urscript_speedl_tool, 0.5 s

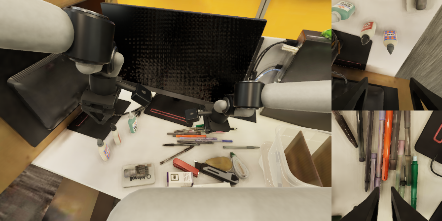R 156 484 369, -14 98 14, -6 -15 99, 15. L -164 319 299, -26 97 1, -3 0 -100, 55. Base. Camera 538, 0 72 69, 100 0 0

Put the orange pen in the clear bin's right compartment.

speedl(in_tool([-0.003, 0.004, 0.031, -0.02, 0.00, 0.07]), a=5) # right
rq_move(214) # right
speedl(in_tool([0.000, 0.000, 0.000, 0.00, 0.00, 0.00]), a=5) # left
rq_move(97) # left
set_base([0.000, 0.000, 0.000])
